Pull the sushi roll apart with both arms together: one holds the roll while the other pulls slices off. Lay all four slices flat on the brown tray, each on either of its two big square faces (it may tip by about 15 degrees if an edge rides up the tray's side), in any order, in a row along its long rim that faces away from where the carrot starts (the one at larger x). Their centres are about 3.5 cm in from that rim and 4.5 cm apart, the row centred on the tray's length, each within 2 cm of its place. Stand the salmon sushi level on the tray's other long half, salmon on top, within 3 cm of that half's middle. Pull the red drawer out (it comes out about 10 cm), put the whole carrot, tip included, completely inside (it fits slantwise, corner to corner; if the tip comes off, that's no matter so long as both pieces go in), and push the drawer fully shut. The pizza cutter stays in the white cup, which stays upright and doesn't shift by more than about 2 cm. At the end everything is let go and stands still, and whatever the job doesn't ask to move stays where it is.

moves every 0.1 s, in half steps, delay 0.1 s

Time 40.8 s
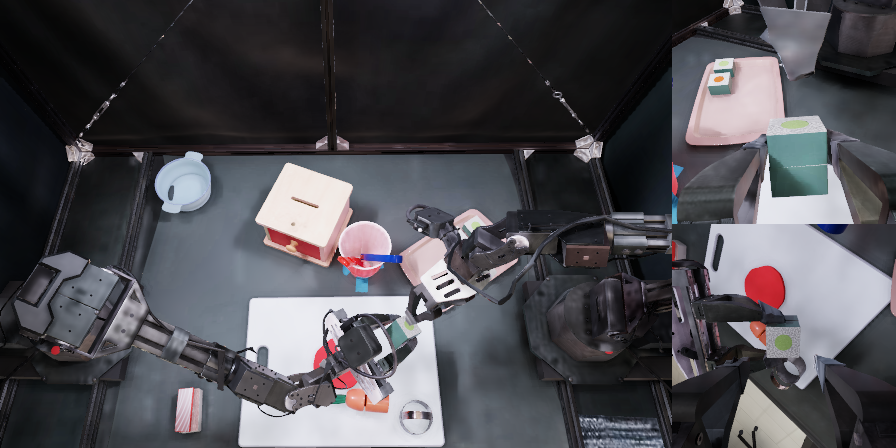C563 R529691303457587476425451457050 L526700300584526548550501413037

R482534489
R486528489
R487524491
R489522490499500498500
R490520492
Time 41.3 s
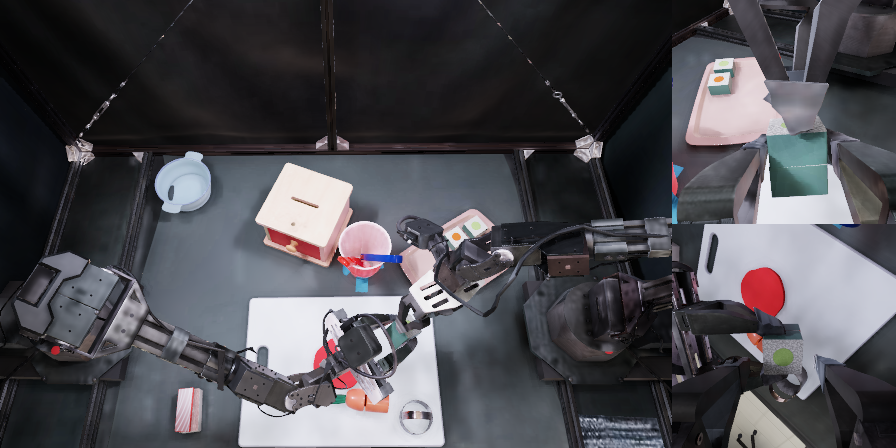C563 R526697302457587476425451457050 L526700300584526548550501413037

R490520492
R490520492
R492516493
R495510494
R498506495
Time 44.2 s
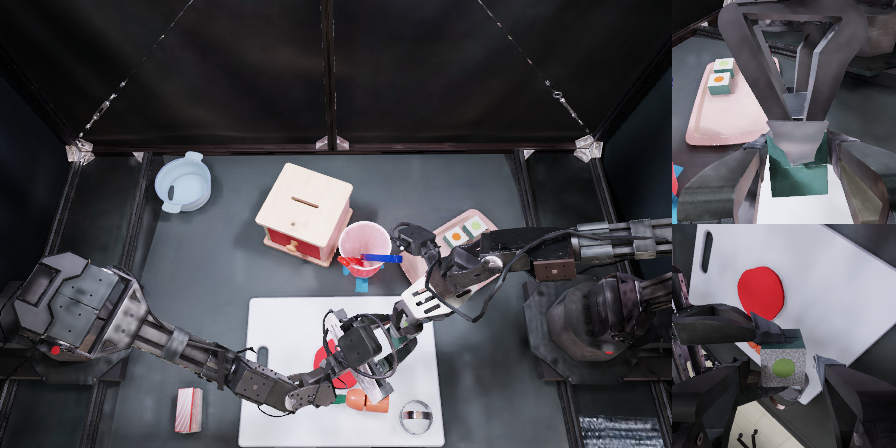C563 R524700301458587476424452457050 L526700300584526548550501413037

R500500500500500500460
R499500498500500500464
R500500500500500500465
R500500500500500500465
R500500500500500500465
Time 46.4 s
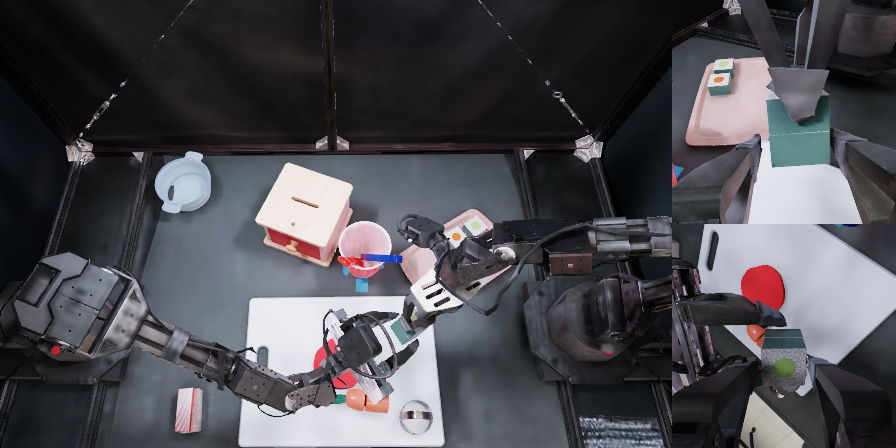C563 R527695302458587476425451456036 L526700300584526548550501413046

hold
hold
hold
hold
hold
L500500500500500500460
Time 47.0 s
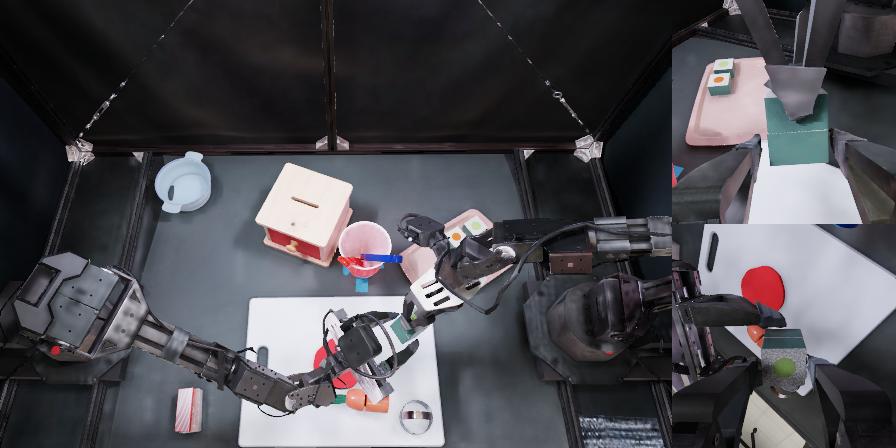C563 R527695302458587476424451457036 L526700300584526548550501413046

L501500502500500500460
L500500500500500500465
L500500500500500500465
L501500502500500500465
R513476509
R527450516
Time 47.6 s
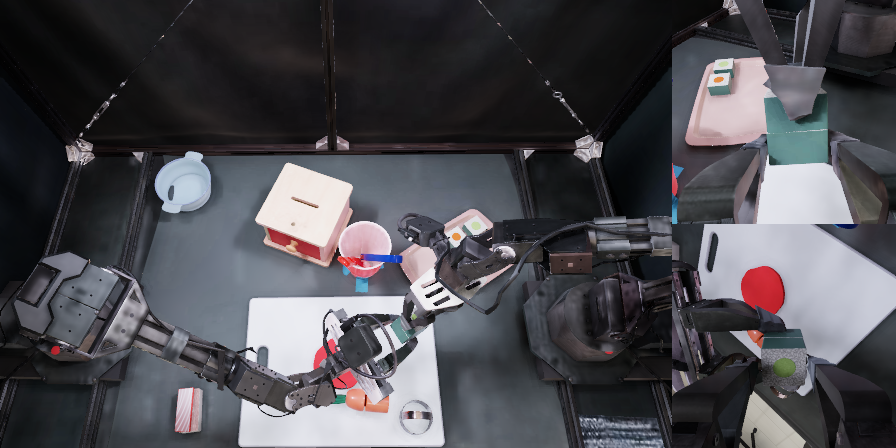C563 R527694302458587476424452457036 L526700300584526548550502413036

R536432525501498502490
R525454517
R526478523506484499490
R533490533513468499490
R534500546517464499490
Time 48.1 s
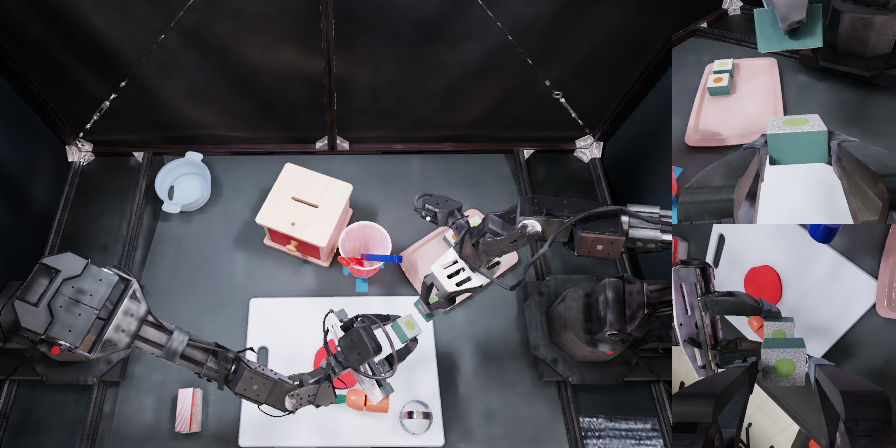C563 R533685307459588476427452450036 L526700300584526548550501413036

R533510544517462499490
R531516539517460499490
R529518540514462498490
R530520541514462498490
R530522541515462495490
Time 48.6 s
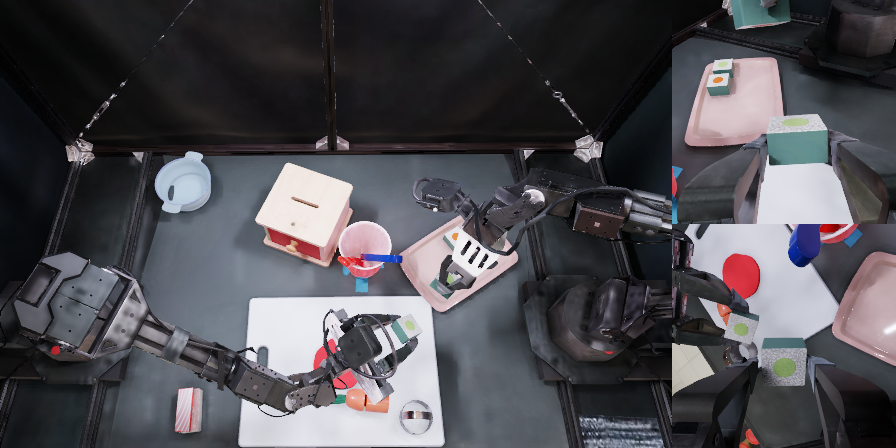C563 R540686316466591477447461425036 L526700300584526548549501413036

R529524540516460497490
R527524540516460497490
R524528542514462496490
R521532541514462496490
R515536542514460498490
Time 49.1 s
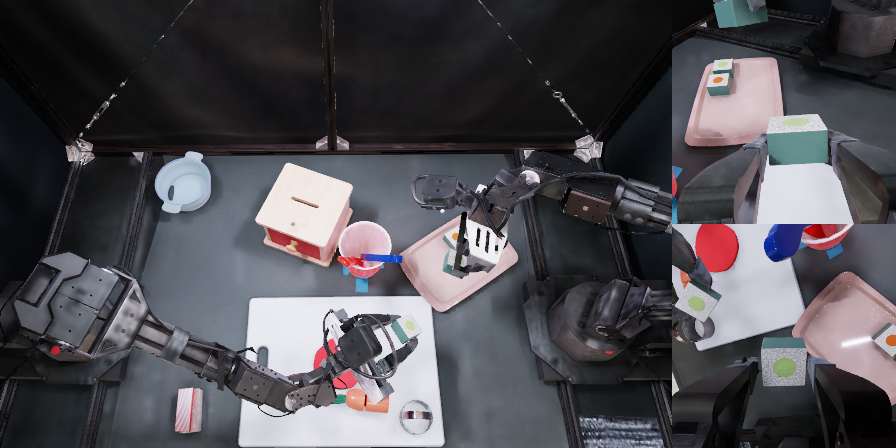C563 R546690326473594480473473408036 L526700300584526548549501413036

R511540543516462497490
R507546543516462497490
R505550544515462495490
R503554545514462496490
R502556543514462496490
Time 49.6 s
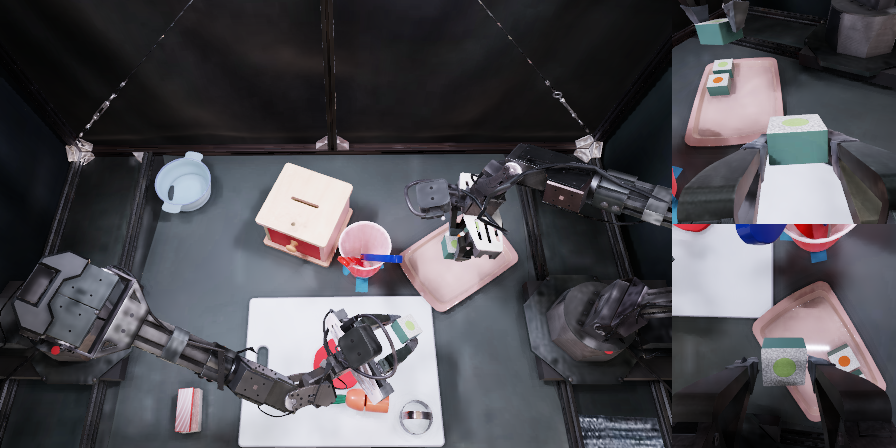C563 R548698336479597486504487401036 L526700300584526548549501413036

R500554544514462498490
R500556544514462496490
R505570535512468497490
R506578528509474496490
R508578518505480498490
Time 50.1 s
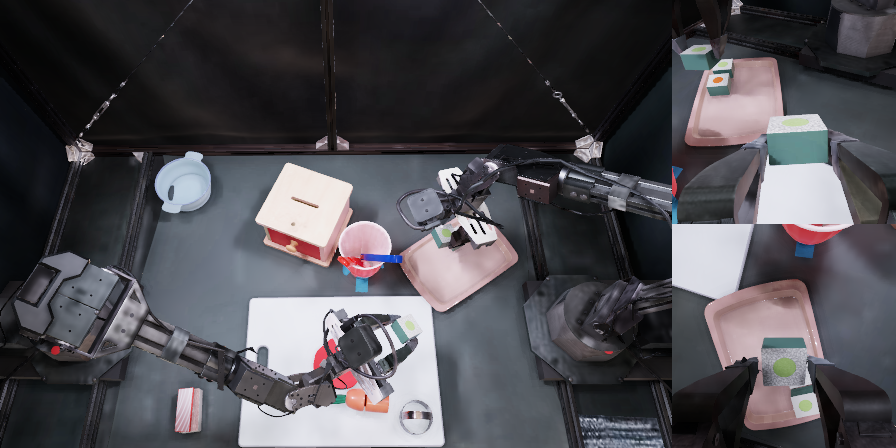C563 R547709347483598493532499405036 L526700300584526548549501413036

R510570507501490497490
R510562498
R508554490
R508546488
R511540486496498495490
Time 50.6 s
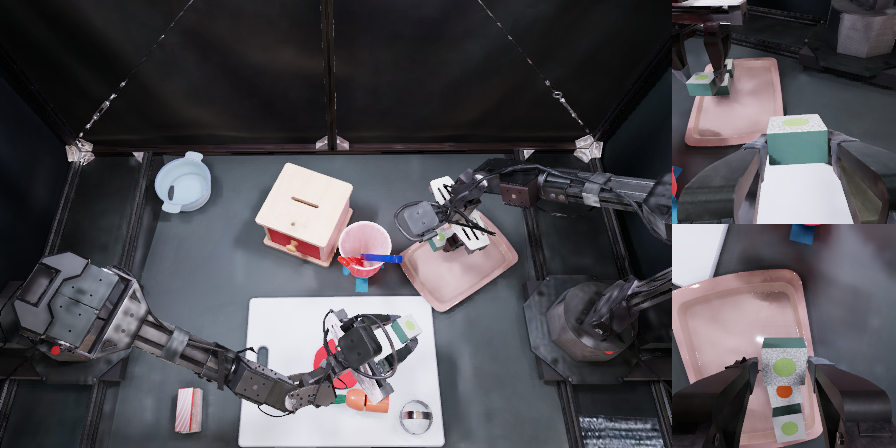C563 R547720350483598495538502407036 L526700300584526548549501413036

R509532487496498495490
R511528486
R512528488
R514528487
R515528489
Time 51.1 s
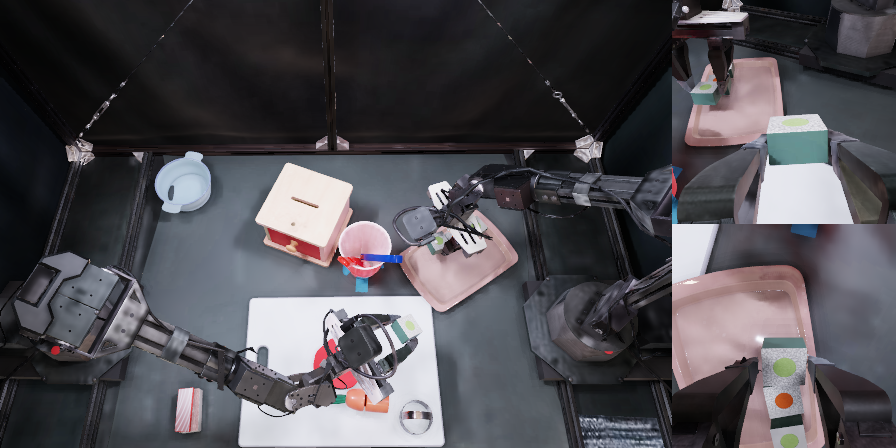C563 R547725350483599495539502408036 L526700300584526548549501413036

R515526489
R515520489
R512516488
R512512488
R511512486
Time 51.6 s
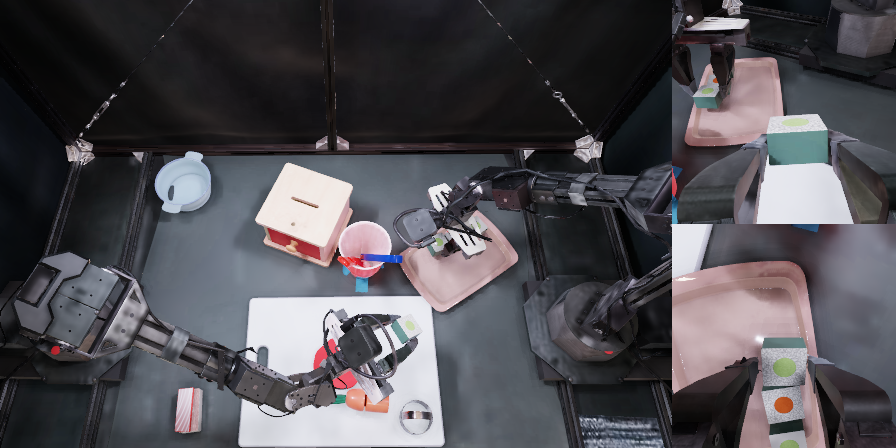C563 R547727350483599495539502408036 L526700300584526548549501413036

R511512486
R512512488
R509508491
R506506493
R503502497
hold
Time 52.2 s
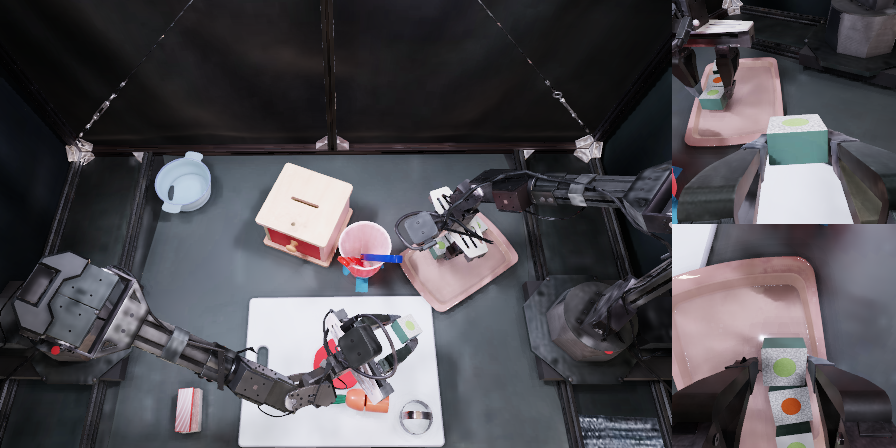C563 R549728349485599493539500408036 L526700300584526548549501413036

hold
hold
R500500500500500500516
R500500500500500500516
R498500501500500500513
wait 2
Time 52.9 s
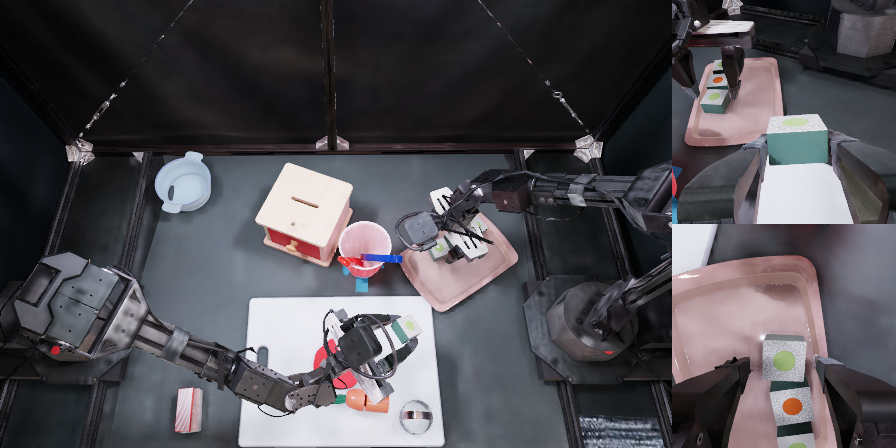C563 R549728349485599493539500408050 L526700300584526548550501413036

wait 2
R500480500
R500460500
R496414502
R493380503502504505500
R492384488497518508500
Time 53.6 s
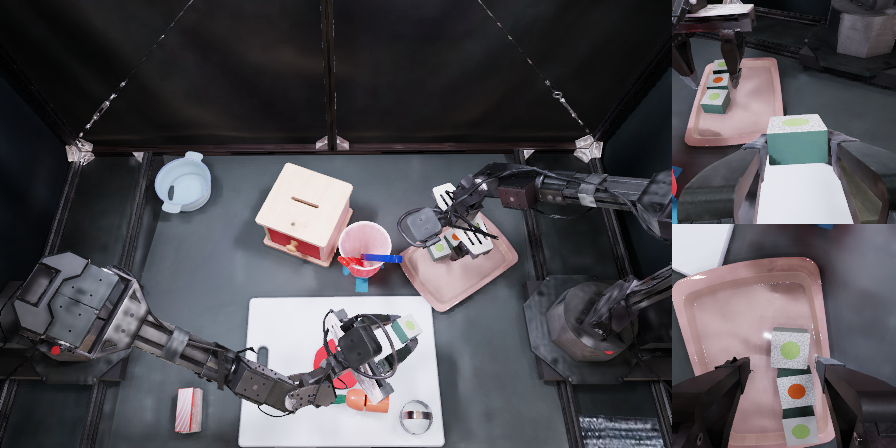C563 R550721348486599492539498408050 L526700300584526548550501413036

R491402476494532511500
R492426464491540513500
R491438460489540514500
R492448453489540514500
R495454452486540513500
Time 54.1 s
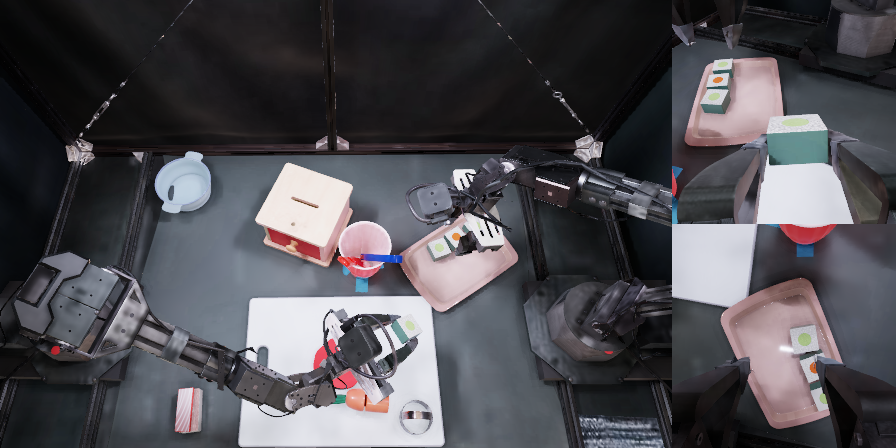C563 R549703342477597491514494401050 L526700300584526548550501413036

R495456450486540513500
R495456450485540511500
R490460450485540511500
R487466451486540513500
R482472451488540512500
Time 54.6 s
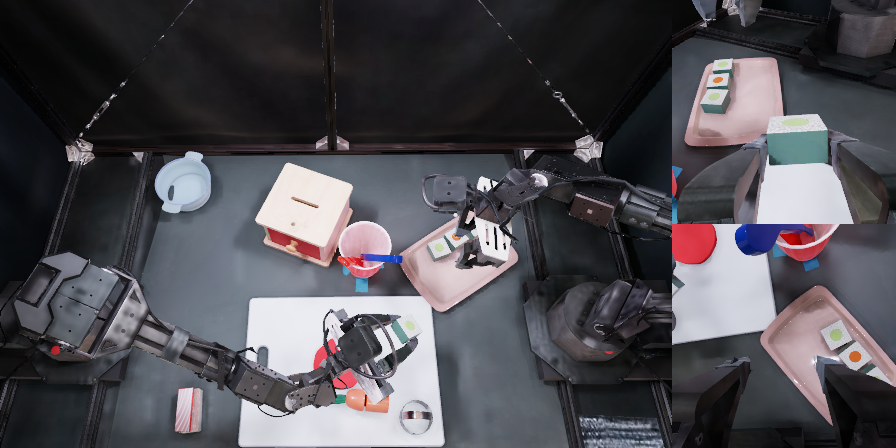C563 R548694332466594490481483403050 L526700300584526548550501413036

R477474454488540512500
R472480453488538512500
R468484455488538512500
R466486454488538512500
R464488455488538512500
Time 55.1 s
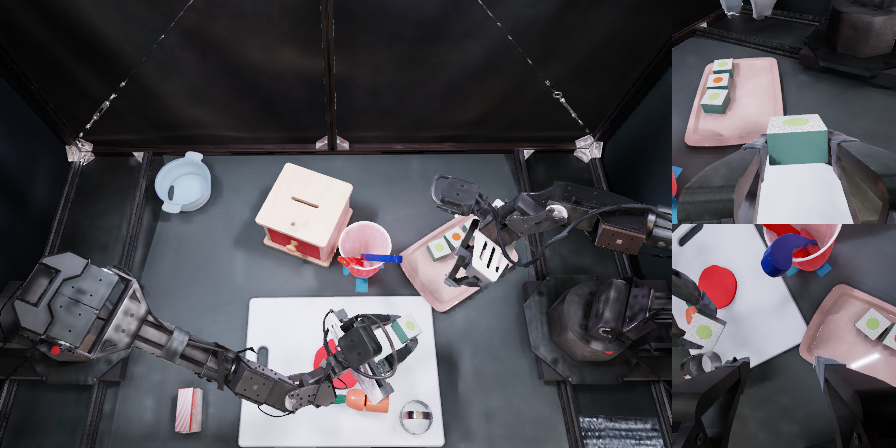C563 R543689322456590494452471417050 L526700300584526548550501413036

R465488457490538511500
R463488458491538513500
R463486458491536513500
R464486455491536513500
R457504454492534512500
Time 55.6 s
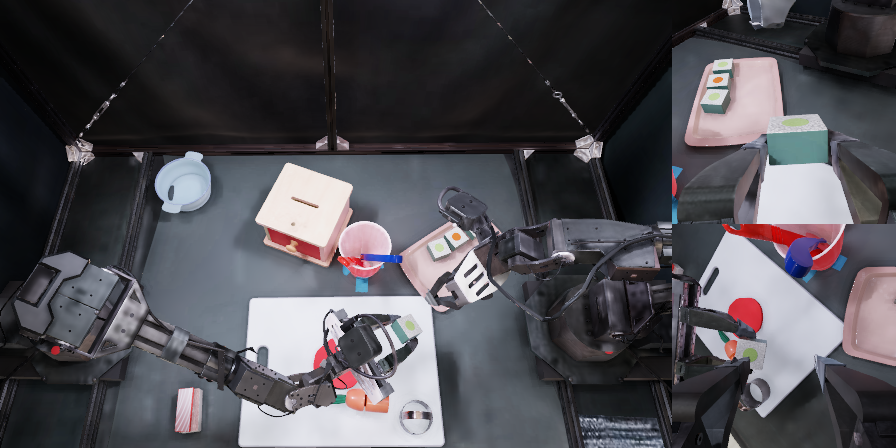C563 R536687312448585501430458442050 L526700300584526548550501413036

R451516454494530511500
R464516468499518507500
R471524480502506504500
R475532489
R476534491
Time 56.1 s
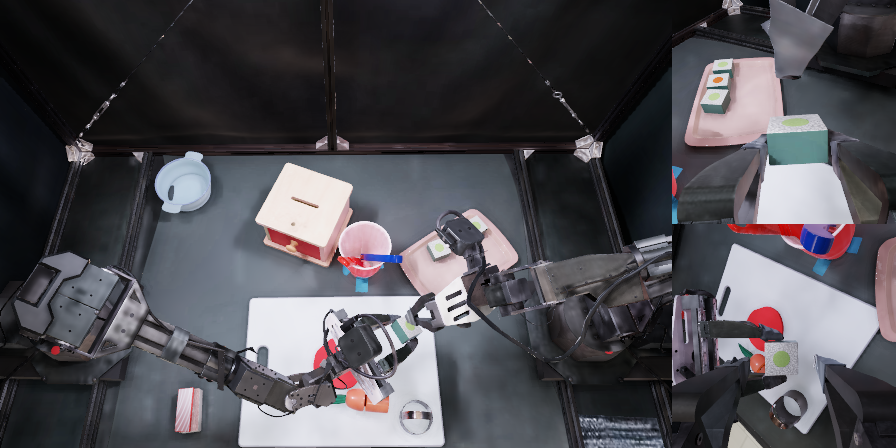C563 R529691305444582507423451458050 L526700300584526548550501413036

R482530489
R484524490
R487520491
R488516492
R490516492
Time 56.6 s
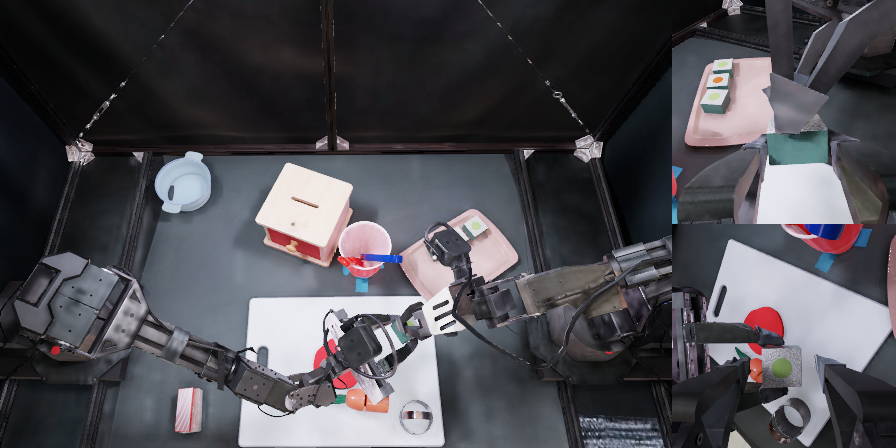C563 R525696303444582507423451458050 L526700300584526548550501413036

R490514492
R490514492
R490510493
R496506495
R498502496
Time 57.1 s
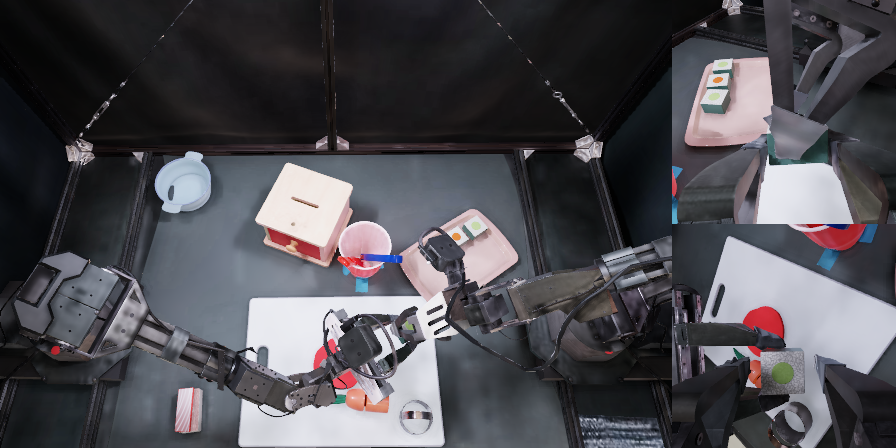C563 R524699303444582507423451458050 L526700300584526548550501413036

R498500496
R497500497
R497500497
R497500497
hold
hold
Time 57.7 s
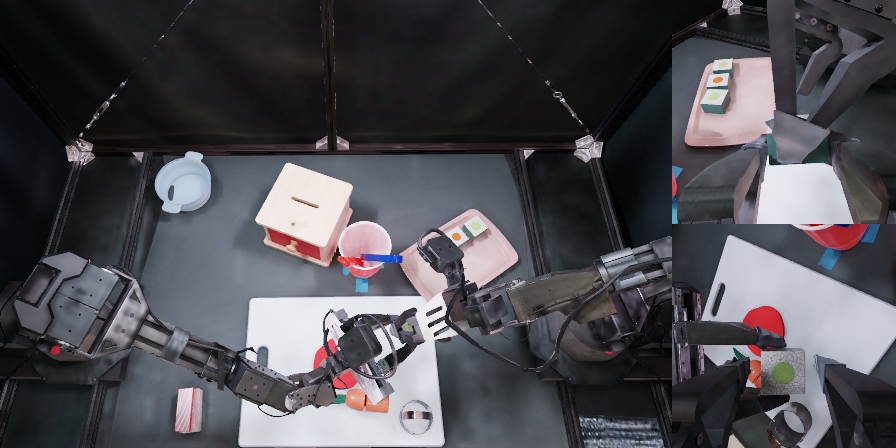C563 R524699302443582507424451457050 L526700300584526548550501413036

hold
hold
R500500500500500500460
R499498498501500502460
R500500500500500500464
R500500500500500500465
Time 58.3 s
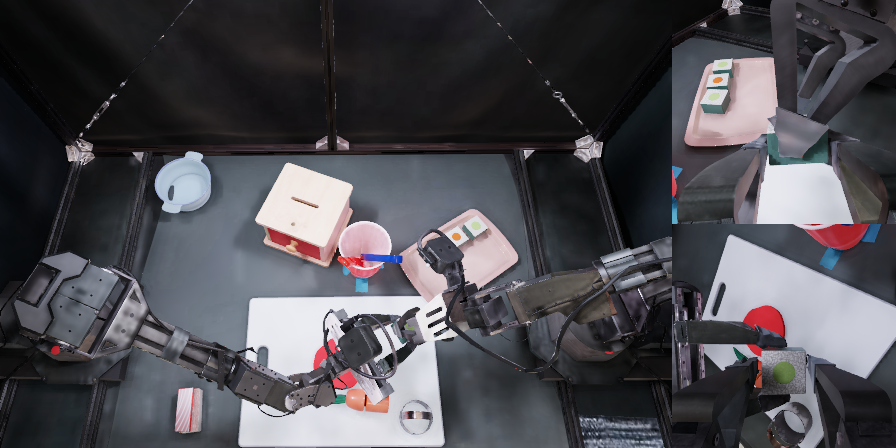C563 R523699302443582508424451457036 L526700300584526548549501413036

R500500500500500500465
R500500500500500500465
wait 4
L500500500500500500524
L499500498500500500524
L500500500500500500520
hold
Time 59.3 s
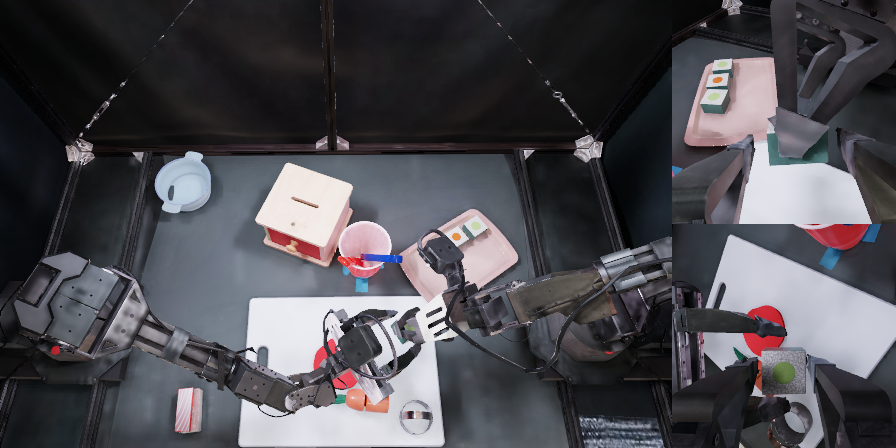C563 R523699302443582508424451457036 L526700300584526548549501413057

hold
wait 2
R512476508 L474492486
R527450516 L449484470
R534430522501498502490 L431476459
R522442519 L448472462497500497500
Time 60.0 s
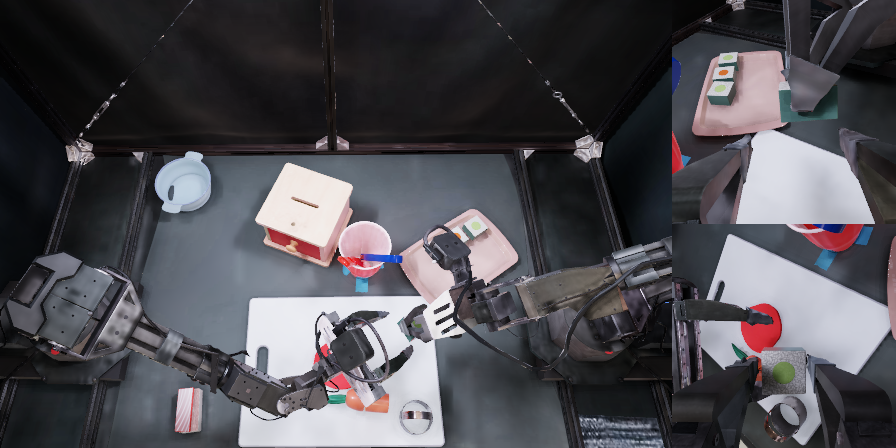C563 R527695303444583507424453456036 L521701298583527549550503414059

R519462522503492503490 L444482468494492501500
R521474526507482501490 L432492476492484502500
R526478532508480503490 L421496470491480504500
R528490531509478500490 L416502466489476505500
R529502529511476499490 L415508468487474506500
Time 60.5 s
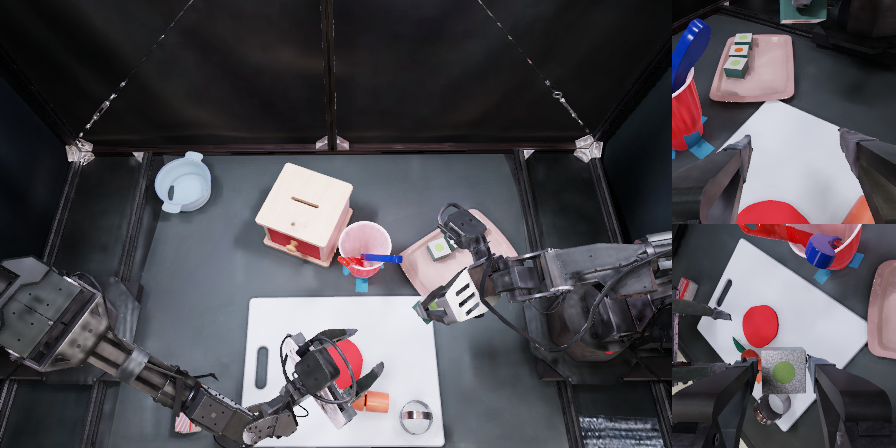C563 R532688308442582504431454444036 L508700291578530555558499419059

R525506526508478498490 L423510476489474505500
R525508526508478498490 L422512478489474505500
R526506528509478500490 L419514477487472506500
R524504524507480501490 L426512477487474506500
R524506524506478499490 L425510475487474506500
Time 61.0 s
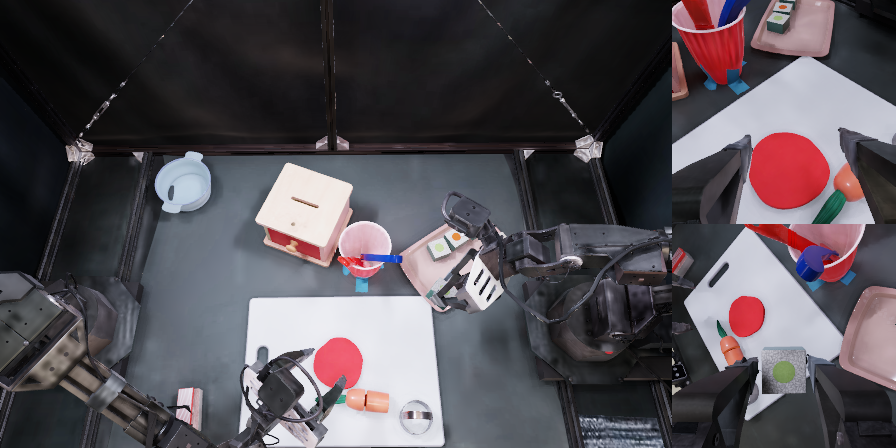C563 R537688313442582500445461426036 L491704286563538567574497433059

R524506524508476498490 L424508473486472504500
R524506524506480499490 L430506472486472504500
R522506523506478499490 L429508471486472504500
R522508523508476498490 L427512470486472504500
R519508522506478499490 L430514472486474504500
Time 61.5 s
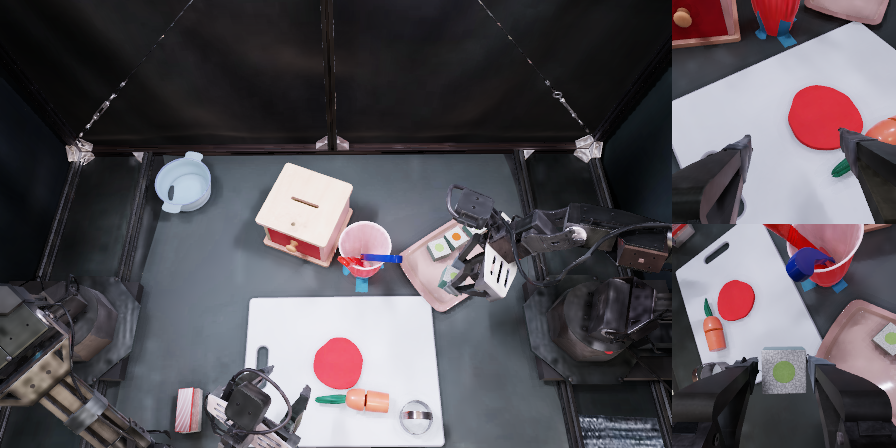C563 R543689319443582495462469413036 L475707281546547575587495451059

R514514522506478499490 L429514469487474506500
R511518524506476499490 L423518471487472506500
R508516523506480499490 L428516471487474506500
R502520523506480499490 L428518471488474508500
R497524523506476499490 L423520471488472508500
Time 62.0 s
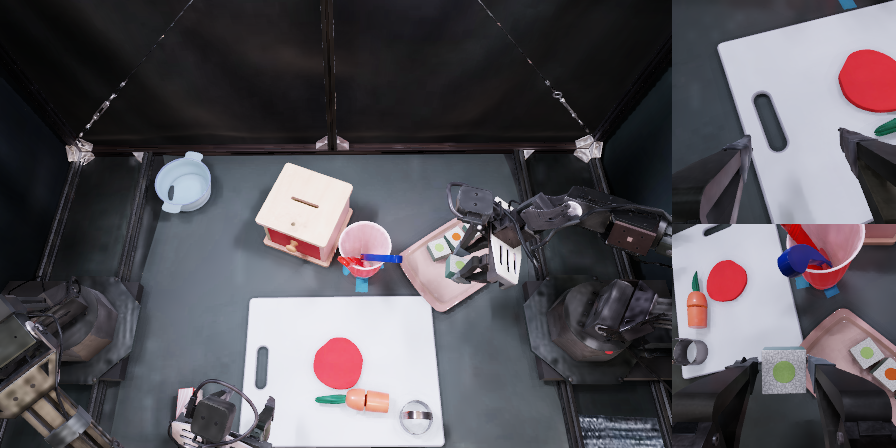C563 R545692324445583491481477404036 L460710275528556578595494470059

R496522524504478500490 L428518473490474507500
R490522526506478499490 L428518471490474507500
R482524528507476501490 L421520472488472508500
R480522529507478501490 L426520472488474508500
R479522531508478503490 L426518472488474508500
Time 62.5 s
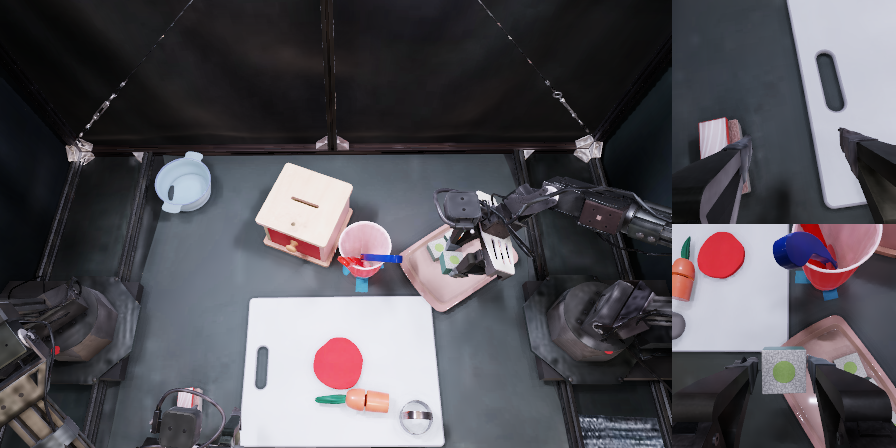C563 R545699329449585486502485401036 L444714270509564576600496492059

R476522533510478502490 L420520473489472509500
R477520530508480503490 L423518476491474509500
R474526534510474502490 L449510488494486507500
R472530544512470503490 L473504499497494503500
R476548539512472501490 L486500504
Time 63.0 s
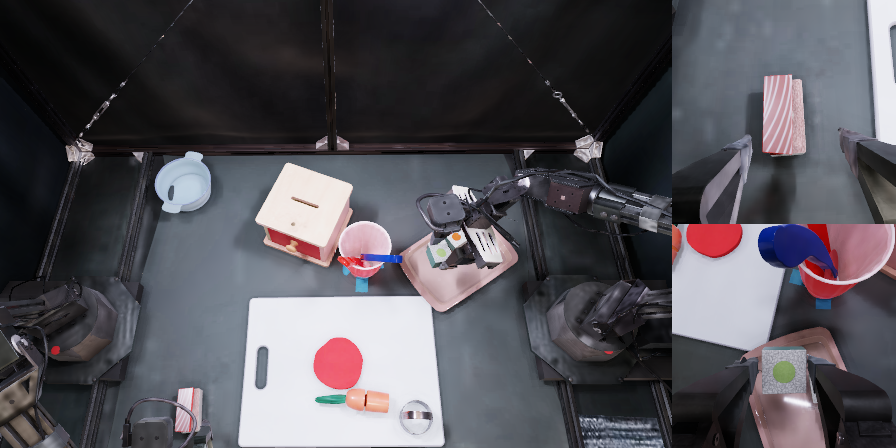C563 R541706335453586482525494403036 L432718265494570571600500509059

R481560535508480503490 L490500502
R484558527506484504490 L491498504
R489550518503494503490 L491498504
R492542510 L495498502
R495536504 L496500502
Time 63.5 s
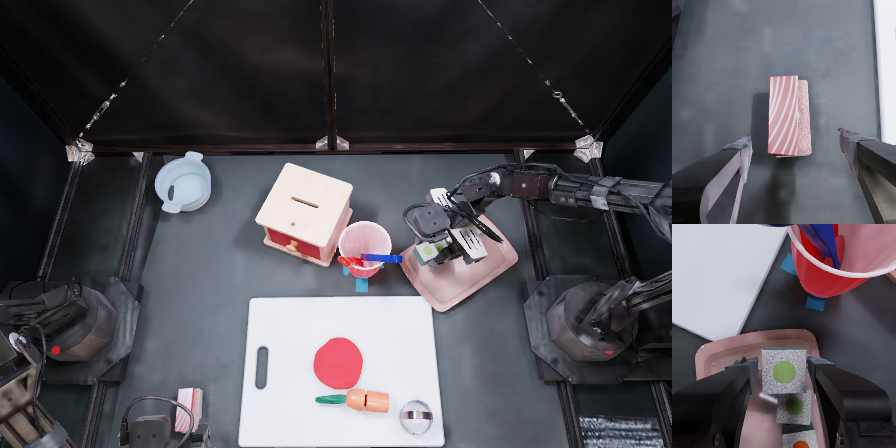C563 R538718341455587481540501408036 L431718265493570571600501510059

R499532498
R501526497
R502518495
R503514497
R505514498
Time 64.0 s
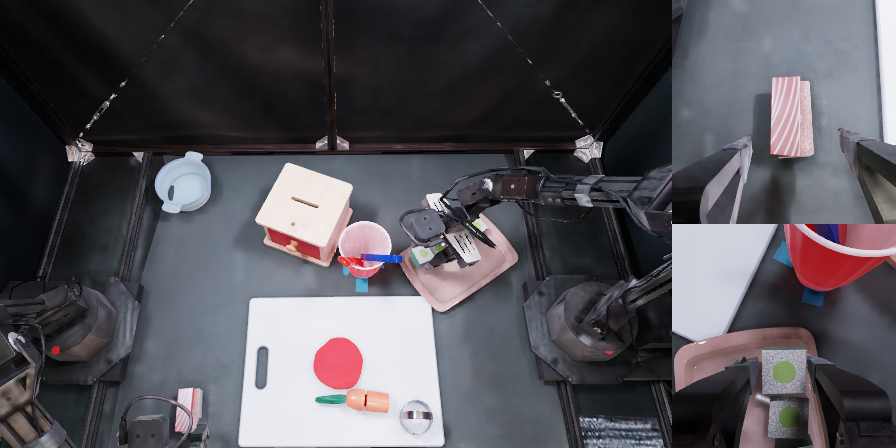C563 R537724342455587482540502408036 L430718265493570571600501510059

R507516497
R506516499
R506512499
R505508498
R505504498
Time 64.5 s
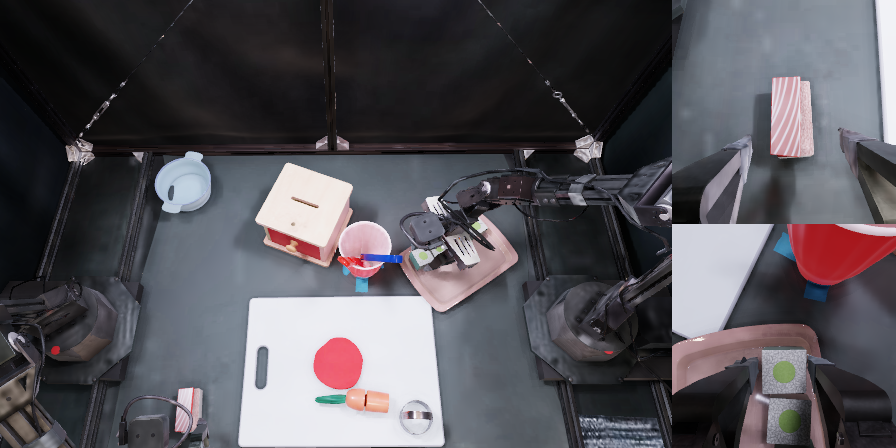C563 R537727342455587482540501408036 L430718265493570571600501510059

R503500497
R503500497
R503500497
R503500497
R504500498
hold
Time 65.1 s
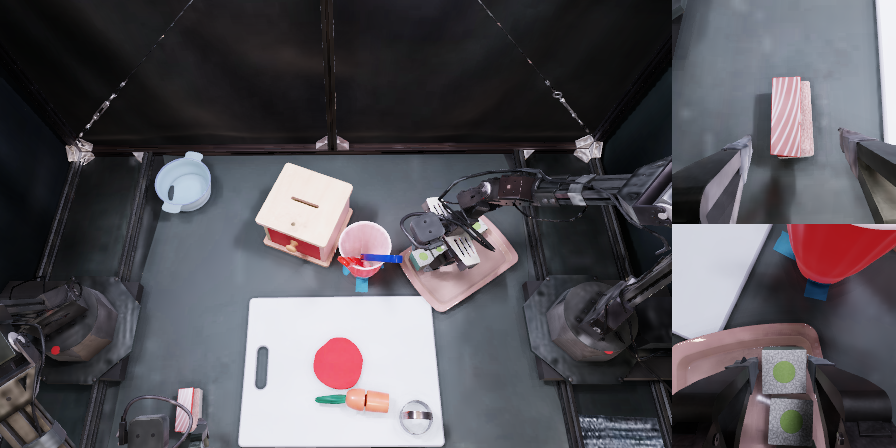C563 R538728342454587481539501408036 L430718265493570571600501510059

hold
hold
hold
R500500500500500500516 L500528509
R500500500500500500516 L499556516
R500484500500500500513 L497578523503502501500
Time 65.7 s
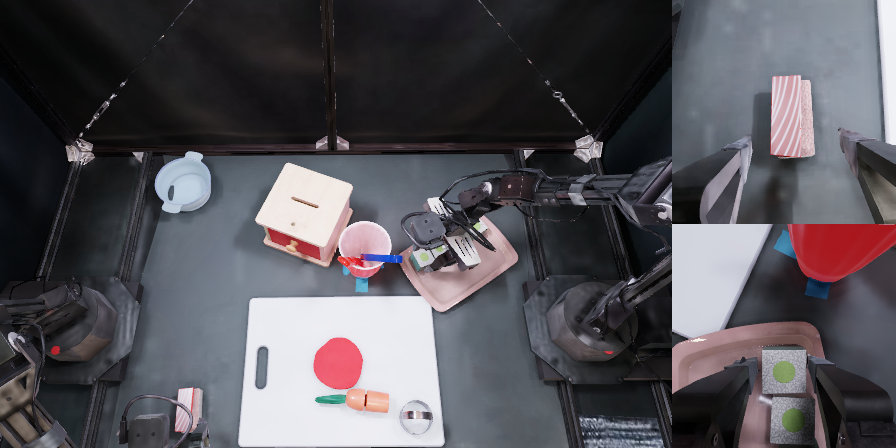C563 R538728342454587481539500408043 L430720265493571570600500509059

R500472500 L499588527
R499444503 L500560520
R494420507 L500530515
R493416508 L501512511
R499416498502498505500 L502510510
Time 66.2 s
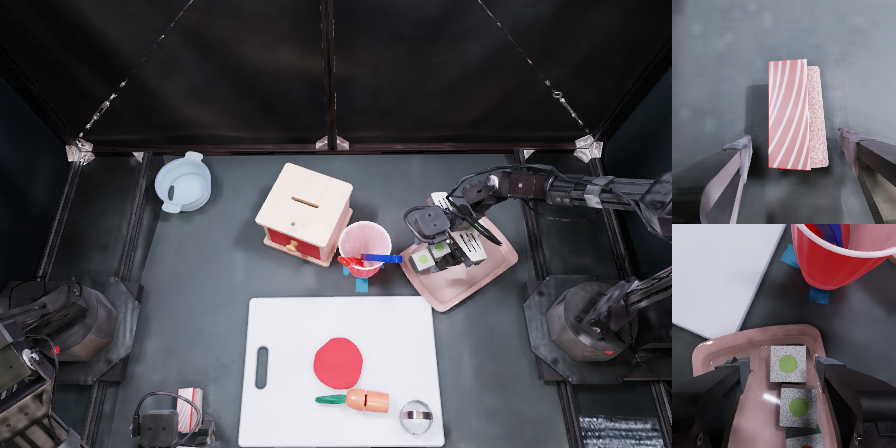C563 R539719341455587479538498408050 L430731268495571570600500507059

R508416488502498508500 L502510510
R510422484502500508500 L502510510
R514428474502502508500 L502506508
R520434462500500509500 L500504504
R522444457498500510500
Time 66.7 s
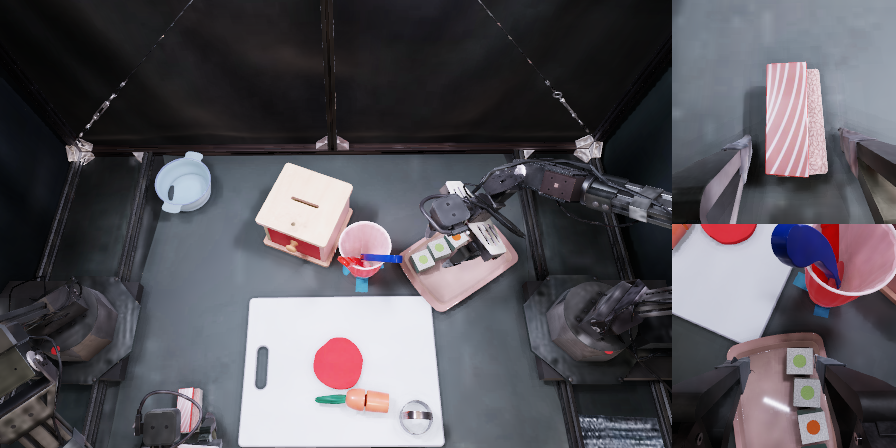C563 R542703336452585479540500408050 L430732269494570571600501508059

R514454445494500511500
R506458436492500512500
R501464436492500512500
R482478431492498512500
R468494431492498512500
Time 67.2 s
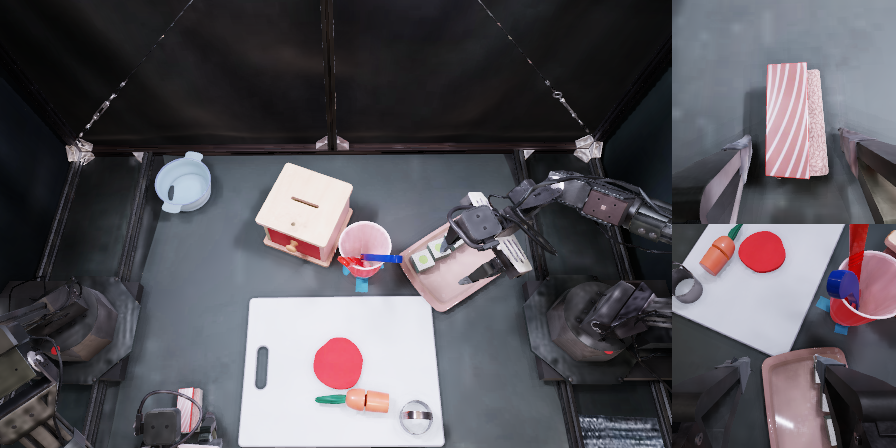C563 R545694323445580476540500408050 L430732269493570571600501508059

R463502433494498511500
R472500458495500509500
R474502468496502506500
R475504474496504506500
R473504470496500506500
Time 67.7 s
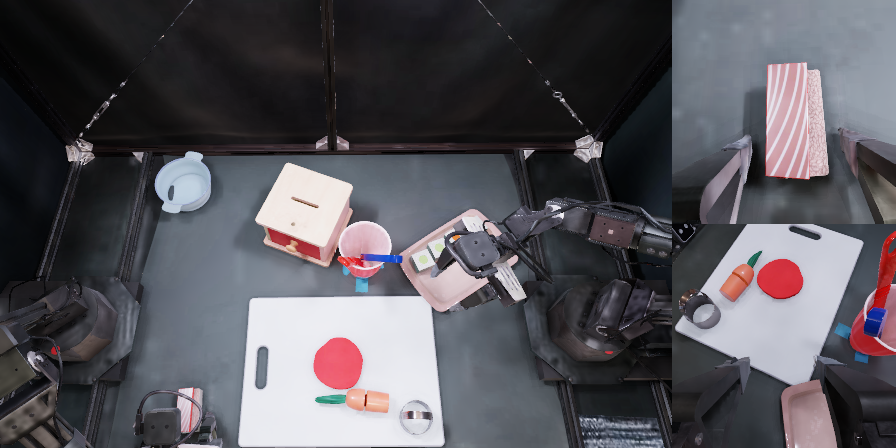C563 R539694312439575473541501409050 L430732269493570571600501508059

R477504473
R482506480496500502500
R484504483
R484506485496502502500
R484506485
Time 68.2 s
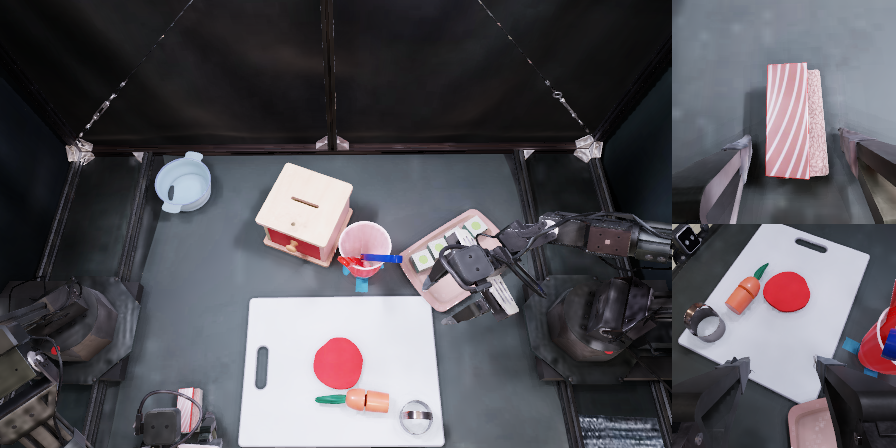C563 R535695308437573472542501409050 L430732269493570571600501508059

R486506484496502502500
R487504486
R492504493
R494502496
R495502498
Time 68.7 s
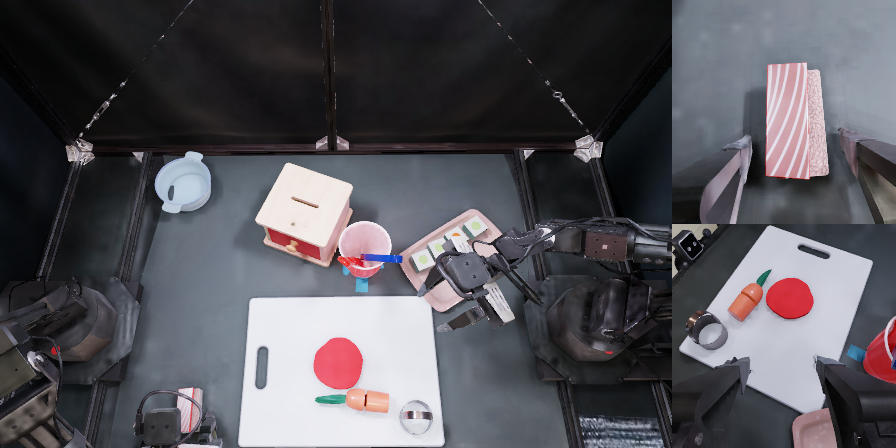C563 R534695305436571471542501409050 L430732269493570571600501508059

R495502498
R496502500
R497502497
R497500497
hold
hold
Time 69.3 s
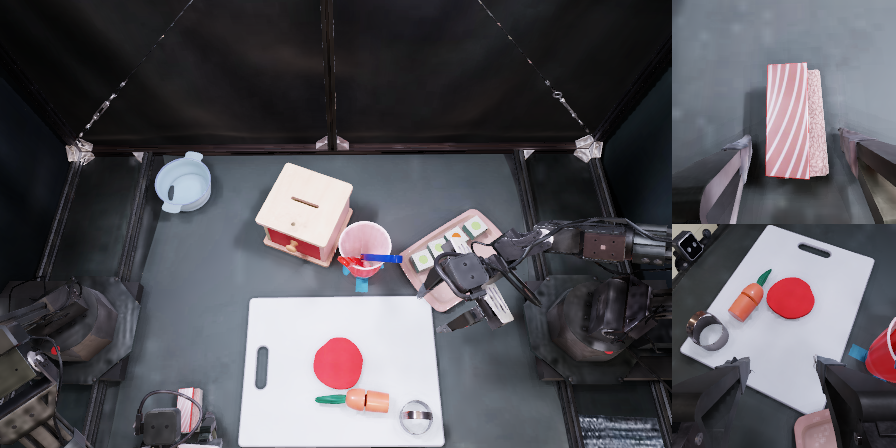C563 R533696305436572471541500409050 L430732269493570571600501508059

hold
R498498501
R498496501
R498498501
R498498501501500502510 L502500499500500500460
R498498501501500502510 L500498500500500500460
R500498500500498500505 L500500500500500500460
L502500499500500500464
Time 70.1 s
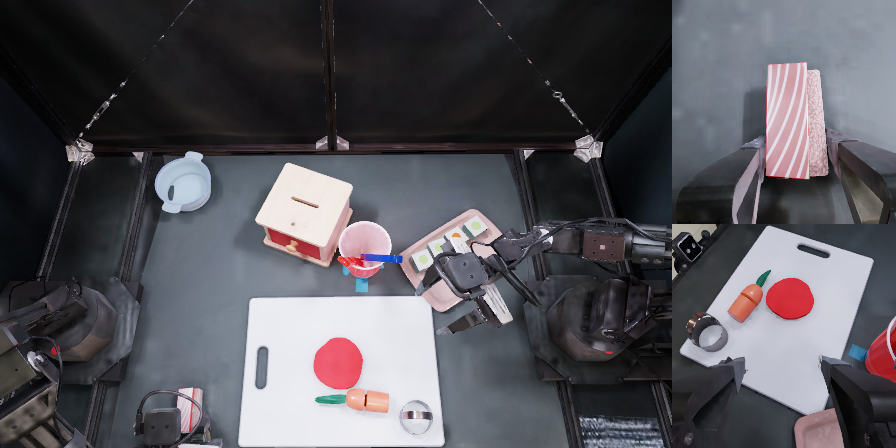C563 R533696305436571471541500409059 L430732269493570571600501508037

L500500500500498500464
L500500500500500500464
L503470501
L505440502
L511416499497502499490
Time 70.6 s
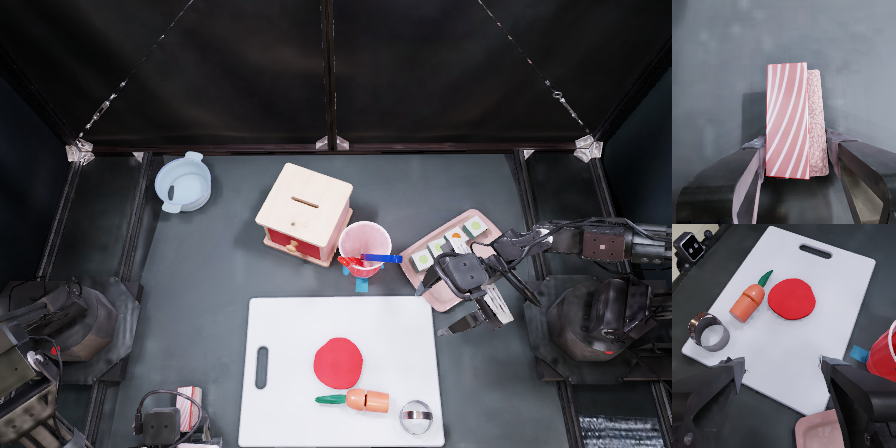C563 R533695305436571471542500409059 L429730270493569572600501509037

L537426505495514498490
L560442512495524498490
L574456517497526497490
L580466521498526496490
L586472520496530495490
